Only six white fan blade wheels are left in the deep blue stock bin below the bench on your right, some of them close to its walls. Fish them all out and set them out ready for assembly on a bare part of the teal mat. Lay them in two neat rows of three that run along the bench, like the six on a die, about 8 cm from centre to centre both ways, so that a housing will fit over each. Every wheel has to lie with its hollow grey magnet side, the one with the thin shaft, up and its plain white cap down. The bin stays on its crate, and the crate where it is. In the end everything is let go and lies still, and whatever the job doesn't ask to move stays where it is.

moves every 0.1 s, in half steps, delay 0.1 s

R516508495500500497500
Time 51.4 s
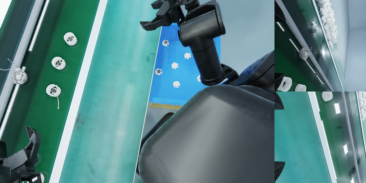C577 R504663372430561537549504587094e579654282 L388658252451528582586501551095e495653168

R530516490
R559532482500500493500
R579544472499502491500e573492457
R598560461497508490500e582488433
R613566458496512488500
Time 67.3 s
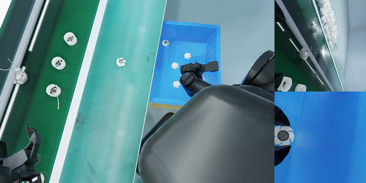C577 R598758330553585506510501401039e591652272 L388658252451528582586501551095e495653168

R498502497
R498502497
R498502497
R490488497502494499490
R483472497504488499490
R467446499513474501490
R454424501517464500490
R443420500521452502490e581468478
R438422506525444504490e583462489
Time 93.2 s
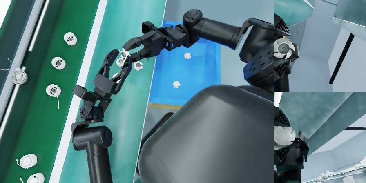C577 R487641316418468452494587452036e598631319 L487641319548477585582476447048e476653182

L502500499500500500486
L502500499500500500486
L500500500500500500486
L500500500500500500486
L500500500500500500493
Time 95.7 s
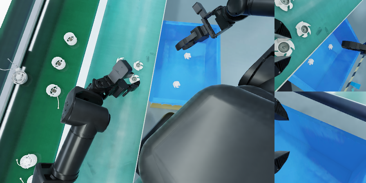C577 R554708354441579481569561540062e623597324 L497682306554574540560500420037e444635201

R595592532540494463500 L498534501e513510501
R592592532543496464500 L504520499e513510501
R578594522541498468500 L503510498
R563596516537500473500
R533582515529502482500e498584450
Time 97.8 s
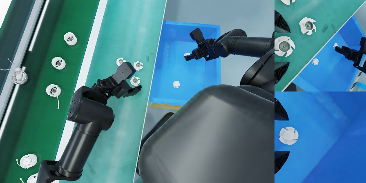C577 R579753367480594528580500560062e619624310 L497687306552577538559500419061e445637202

R497526507 L500430490514500499500
R499516506 L500434483520502500500
R500510503 L502446476522502499500
R500506503500500500493 L502466479516500498500
R497506502500500500493 L502476486512500499500
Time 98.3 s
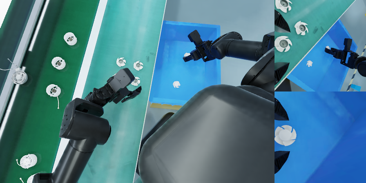C577 R579758367480594527581500559061e614629309 L497674302552571548559511420062e442636193

R498504501500500500486 L503486493507500500500
R500502500500500500486 L502492499
R500500500500500500486 L501492502
R500500500500500500486 L500492503
R500500500500500500486 L500494503
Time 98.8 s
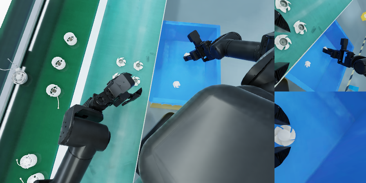C577 R579759368480594527581500559042e613630309 L497673300552569550559513421062e442636189

R500500500500500500486 L500494503
R498500501500500500486 L500494503
R500500500500500500493 L500494503
R500500500500500500493 L500494503
R500500500500500500493 L500494503
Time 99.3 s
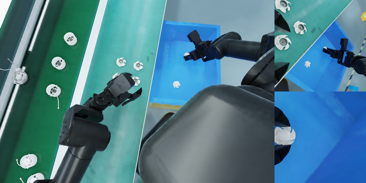C577 R579759368480594527581500559036e613630309 L497673300552569551559513421062e442636189

L500496503
hold
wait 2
R503486498
R504470495497502500490
R503438490488502501490
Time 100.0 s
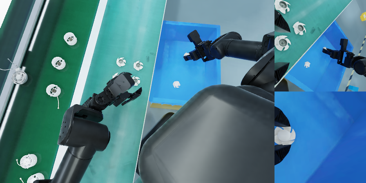C577 R578757367480594527581500559036e615628310 L497672300552569551559514421062e442636189

R495412486482500506490
R470396480472500516490
R449394463460500524490
R433396459460500527490
R428402458461502528490e504464519
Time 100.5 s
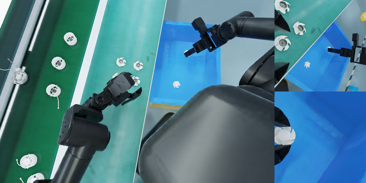C577 R571733360467594502580527554036e623611317 L497672300552569551559514421062e442636189

R425406451461504531490e503478510
R424404454461506531490
R427404454462504530490
R425404458465506530490
R425404458465506530490 L496490505504498492500
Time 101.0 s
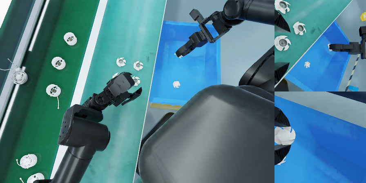C577 R550708346441576471568565533036e622605321 L497672300552569551559514421062e443636189

R425404455465504530490 L493480510508496484500
R422404458465504530490 L483468517512488472500
R421406456465504530490 L479454522516484461500
R418408458466504532490 L471446521522480452500
R415408458466502535490e478542494 L465442520526478447500
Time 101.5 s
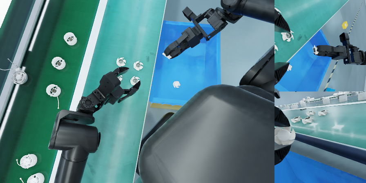C577 R530683334423543454547588504036e619608322 L495662305562547563568508427062e447640183

R412410460467502536490 L461444514524476445500
R409412463469504535490 L461442508526476444500
R407414464467502534490 L462448503525478450500
R407414464467500534490 L464454499525478452500
R412418470471500531490 L470462497521480460500e572528487
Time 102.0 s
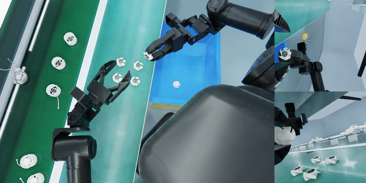C577 R506659323414501449517595474036e611620321 L486644309559497581580488441062e461647174

R420426472472498530490e448534506 L479474495514484468500e564522493
R436440477478498524490e453524507 L486482495509492479500
R447452482483498517490 L492492496506496488500
R466470490488498511490 L496496498504498495500
R478482494493500507490
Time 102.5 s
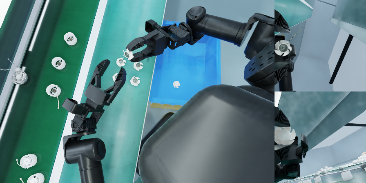C577 R489642317417472451497589454036e600628321 L481638308548476585582477448062e473651172

R490492500
R496496501e499494506
Re500492507
hold
hold
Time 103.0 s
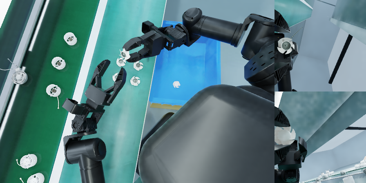C577 R487641317418469452494588452036e598629321 L481638308547476585582477448062e473651173

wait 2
L507504513
L513508525
L520508535
L523508538
L521504532
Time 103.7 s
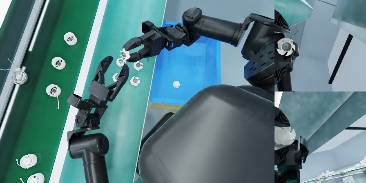C577 R487641317418469452494588452036e598629321 L484640313547476585582477448062e475653177

L515502524
L509502516
L507502510e483496507
L506500508498502501493e481496504
L506502505498502501493
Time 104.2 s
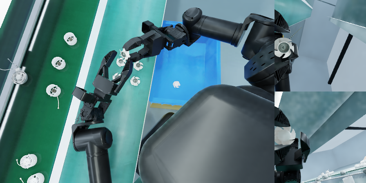C577 R487641317418469452494588453036e598629321 L487640318547476585582477448061e475653181

L504500502500500500486
L503502500500500500486
L503502500500500500486
L503502500500500500486
L503502500498502501486
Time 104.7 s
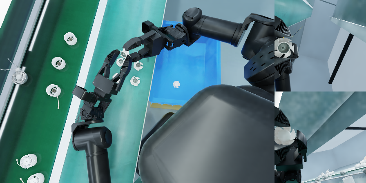C577 R487641317418469452494588453036e598629321 L487640318548476585582477447042e474653181

L503502500498502501486
L501500502500500500486
L503502500500500500493
L503502500500500500493
L503502500500500500493
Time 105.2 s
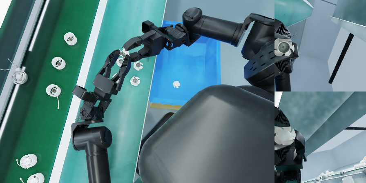C577 R487641317418469452494588453036e598629321 L487640318548476584582477447036e474653182

hold
hold
hold
R503500500500498500527
R504500502500498500527
R512508513502502496521 L489498485
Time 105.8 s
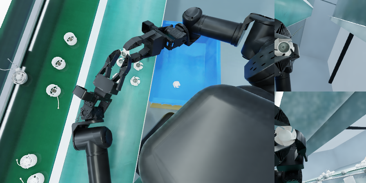C577 R487641316419469451495588452047e599628322 L487640318548476584582477447036e473653181

R524516522504506495508 L480496472
R550534538510508490500 L466498453496504508490
R570548545517508485500e547456513 L459498441494508512490e451474446
R589568544530506476500e561436515 L458508446489510523490
R598584530539502469500 L469522458484514532490
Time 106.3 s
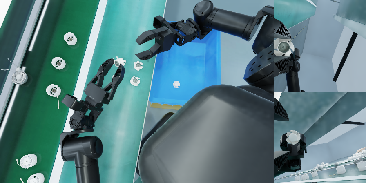C577 R499649324414481452501593462061e606622323 L481641308553483583581479445036e466649173

R597594514543500467500 L476534468478520541490
R590600501544496465500 L482546471473524544490
R583608489544492465500 L487552475471524546490
R577612486544492465500 L490558475471524548490
R573618482546494464500 L493562473469524550490
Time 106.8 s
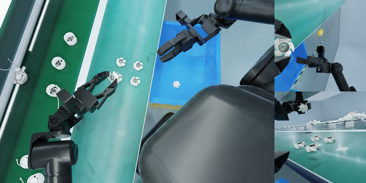C577 R523676326418529451531595503061e620604324 L476655299567525570574493433036e449638171

R569618479546494464500 L492562471468522548490
R570620474546494464500 L494566472470520544490
R568618475547496466500 L494572472472520543490
R569612469547498463500e517500485 L498578477475514533490
R571608468546500462500e530530463 L501576487482508526490e501506529
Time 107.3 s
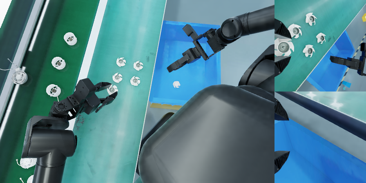C577 R541708323437573473559568544061e624593324 L474674292557568545562501421036e438630179

R565596470546504464500 L501564492488506514490e510514517
R562588473546506464500 L505546496495502504490
R551584475543508467500 L500532497
R540582483541510468500 L503522498
R520576493530510476500 L500510500
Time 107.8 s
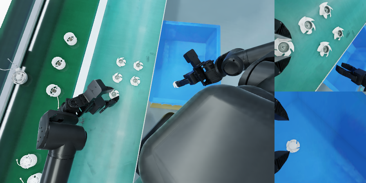C577 R559733318468594513577518562061e631607309 L474687290552576539559500419036e439632182

R505572496520508483500
R499552508513506491500e482560454
R496532505505504496500e488536469
R500514510
R497504507
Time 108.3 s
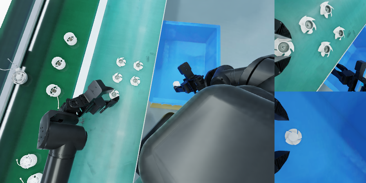C577 R560746317480594527581500559061e628624296 L474688290552576539559500419036e439632182

R500500503
hold
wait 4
R499514506 L500498500498500501528
R497528510 L500496500498500501528
R495540511 L501482502501502502521
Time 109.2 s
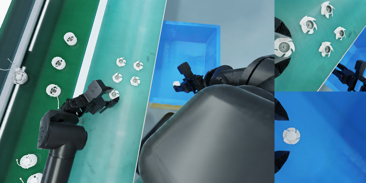C577 R560749319480594527581500559061e627625295 L474688290551577538560500420048e439632182

R494544509 L503472500503502500508
R497536507 L501450494508500501500
R496528505 L499432486514500502500
R498518504 L502438479518500504500
R498512501 L504450475521500505500
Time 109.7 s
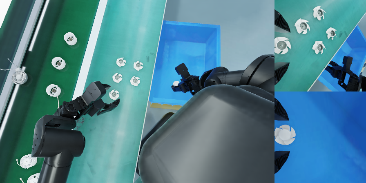C577 R559757321480594528581500559061e622631293 L474678289550575544559507420062e438630178

R498508501500498500493 L508468477516502501500
R499506498500498500493 L505482484508502501500
R499504498500500500486 L503492493
R497502500500500500486 L499494498
R498500501500500500486 L498496501
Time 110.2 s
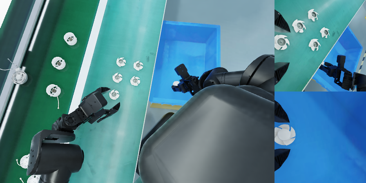C577 R559759321480594527581500559051e621632293 L475672285550571550558515420062e438627169

R498500501500500500486
R498500501500500500486
R500500500500500500486
R500500500500500500486
R500500500500500500493
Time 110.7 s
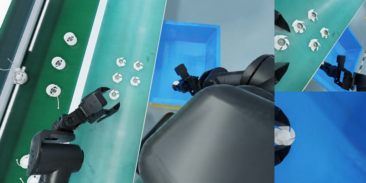C577 R559759321480594528581500559038e621632293 L475672285549571550558515420062e438627169

R498500501500500500493
R498500501500500500493
hold
R502482499
R504464495497500502490
R499430488485496506490
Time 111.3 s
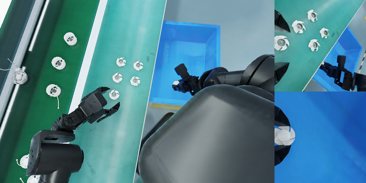C577 R559756320479594527581501559038e622630295 L475672285549571550558516420062e438627169

R494404485473492510490
R463390490459490518490
R443392487448488523490
R432386498448492528490e491442563
R430382499448496528490e485460551
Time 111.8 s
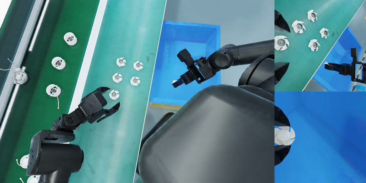C577 R551731315464593490574535557038e627612310 L475672285549571550558516420062e438628169

R433378499448500528490 L504490509504496492500
R438378503451502528490 L507482520508494484500
R439378505456504527490 L513468535518490470500
R441376503458506528490 L514456547522486459500
R436376504460508529490 L514448549524482451500
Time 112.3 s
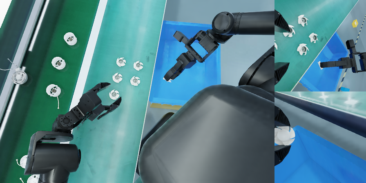C577 R533698311442565451560575528038e623606320 L478666290557557559565513425062e441631169

R435380505459508532490e481526504 L513440552527478446500
R423386506459512535490e476544498 L510440547528478443500
R415390510459514535490 L508442541528478443500
R409394511461514538490 L506446535527478446500e585554505
R405400515462514540490 L506450528524478448500e591550510
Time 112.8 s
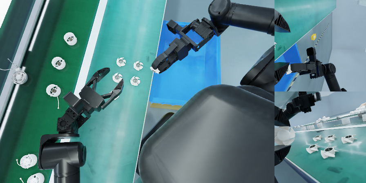C577 R514667312422521441533594490038e616614321 L481648303561508579579495439062e455642169

R406408514463512537490 L501460522520482456500
R407412515464510536490 L500468517517486465500
R423428514470508530490 L500480510511490477500
R439444512475506523490 L501490504505494486500
R461464508485504516490e469510508 L498496504501496492500
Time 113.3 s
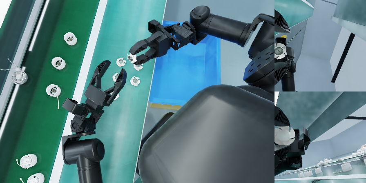C577 R491645316417478449501591458038e603628320 L482638307549478584582479447062e471651172

R476478505491502509490e481500511
R490492503
R497498502
hold
hold
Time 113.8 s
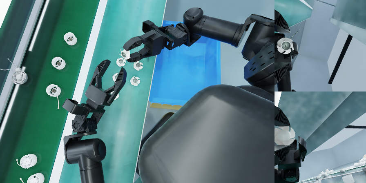C577 R487641317418470452496588453038e599629321 L482638308547476585582477448062e473651172

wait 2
L507504513
L513508525
L522506534
L525506538502502499500
L521504532
L516504523
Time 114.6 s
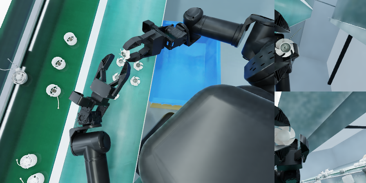C577 R487641317418470452496588453038e599629321 L485640315547475585582476448062e475653178

L511502515
L510500510
L507500507500500500493e484496505
L506500505500500500493e481496504
L504502502500502503486
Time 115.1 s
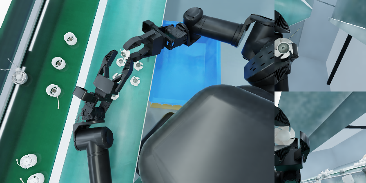C577 R487641317418470452496588453038e599629321 L487640318546475585582475448059e474653181

L503500500501502502486
L502500499500502500486
L503500500500502500486
L503500500501500502486
L502500499501500502486
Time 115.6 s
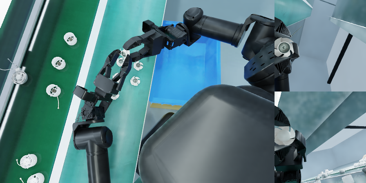C577 R487641317417470452495588453038e599629321 L487640318547475584582476447039e473653182

L500500500500500500486
L500500500500500500493
R502502499500500500525 L503500500500500500493
R503502500500500500525 L503500500498500501493
R513504511500502500520 L492498486
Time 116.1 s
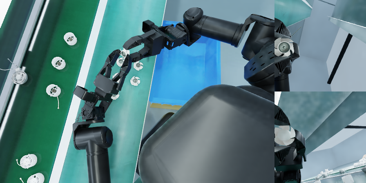C577 R487641317418470452496588453048e599629321 L487640319547475585582476448038e473652181

R522508521500502500508 L482496469
R540516545500510500500 L469498451496504505490
R551518567500516500500 L464498440494508512490
R557516582499522498500e539468509 L472508444488512521490
R557510589500528500500e544460510 L488520452483514527490
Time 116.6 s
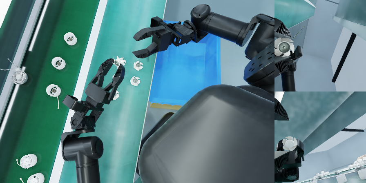C577 R496643327414469459491588453062e602628320 L481641308552482584581478445038e466649173

R548510574502524496500 L505534459477520536490
R537508557500520497500 L517546465471526546490
R525500541500514500500 L528552467471526548490
R517502527500508500500 L534554468471526548490
R509500516 L539564465468526548490
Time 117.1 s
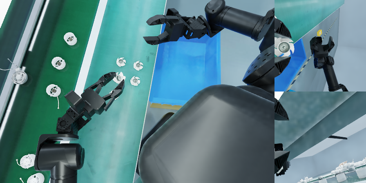C577 R505644342409469473483588455062e609621321 L484654298566524572575492434038e450639169

R503502508 L537566463469526550490
Re505486506 L538572460470524547490
Re506486508 L534578458471522546490
L526580468477516534490
L520580480483512525490
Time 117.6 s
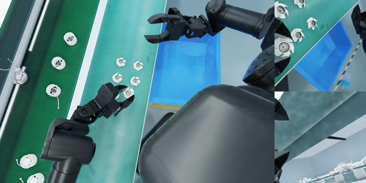C577 R506645343408469475483588455062e609620322 L492674289557568546562501422038e440633178

L509570489489506515490
R500498503 L505550494493502507490e511514509
L500534497e511512502
L505522496
L500512497
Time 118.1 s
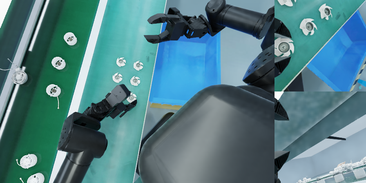C577 R506645343408469475483588455062e609620323 L493687287551576539559501420038e441634182

Re505490504 L502504499
Re505490504
hold
hold
hold
